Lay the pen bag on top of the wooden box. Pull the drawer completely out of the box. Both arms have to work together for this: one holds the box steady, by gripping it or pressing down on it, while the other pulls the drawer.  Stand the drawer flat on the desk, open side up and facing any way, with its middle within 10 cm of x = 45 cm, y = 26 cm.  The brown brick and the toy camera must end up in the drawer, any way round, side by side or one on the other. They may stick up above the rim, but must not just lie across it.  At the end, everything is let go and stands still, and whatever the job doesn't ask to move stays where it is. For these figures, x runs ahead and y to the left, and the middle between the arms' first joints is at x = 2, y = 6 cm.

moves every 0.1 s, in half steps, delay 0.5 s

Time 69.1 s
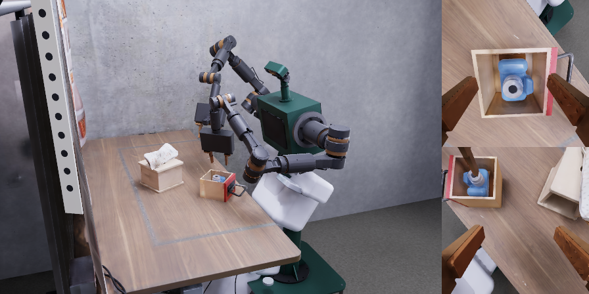C520 R485656699480588456408499539061e512559800 L500673664508598519592500461059e534642599

done
